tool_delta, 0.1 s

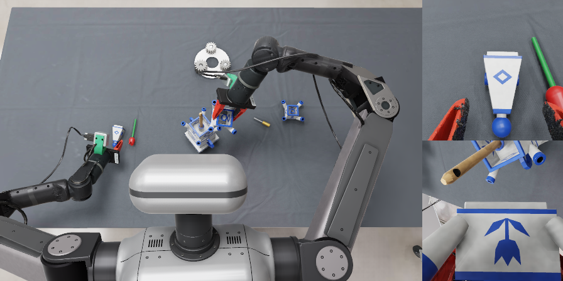R 49 871 352, -39 86 -33, 91 42 4, 52. L -330 1096 349, 17 60 78, 98 -1 -20, 54. Camera 1142, 1 95 31, 100 -1 0

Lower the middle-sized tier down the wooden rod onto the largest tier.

R505482497504499518459 L500500500500500500499
